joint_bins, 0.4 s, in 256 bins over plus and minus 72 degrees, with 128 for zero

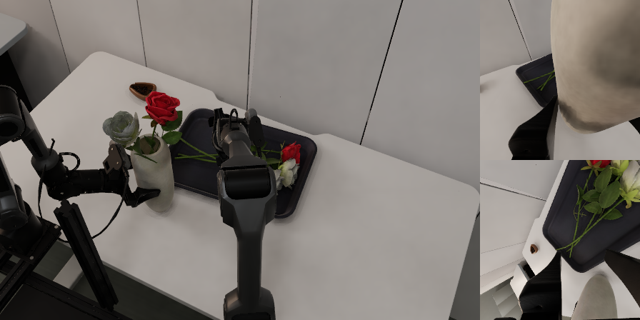R joints 29 108 -72 3 22 78, 399 -39 180, 49 35 -80, -61 -52 -60, 72. L joints -48 100 -7 1 -62 0, 245 93 135, 69 -58 -43, -64 -77 0, 93. Camera -374 -452 1205, 56 27 -78, 43 -90 0

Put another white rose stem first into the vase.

125 153 85 124 173 169 189 128 128 128 128 128 128 134
